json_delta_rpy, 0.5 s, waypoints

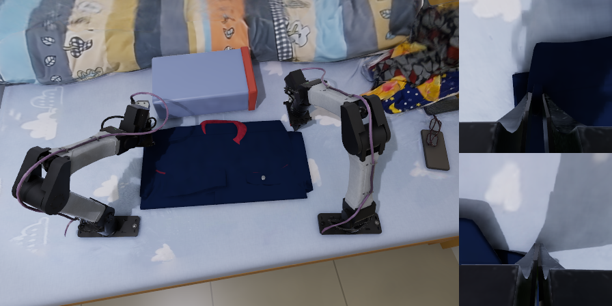R 374 -261 17, 22 2 -98, 16 -99 2, 0. L 316 296 48, 63 1 -78, 0 -100 -1, 10. Camera -209 -21 983, 44 1 -90, -1 -100 -2

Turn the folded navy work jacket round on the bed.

{"right": {"position": {"x": -80.0, "y": -5.9, "z": -8.7}, "rotation": {"roll": 0.3, "pitch": 3.6, "yaw": 6.1}}, "left": {"position": {"x": 20.4, "y": -11.1, "z": 2.2}, "rotation": {"roll": -0.7, "pitch": 0.3, "yaw": -11.3}, "grip": 0.00}}
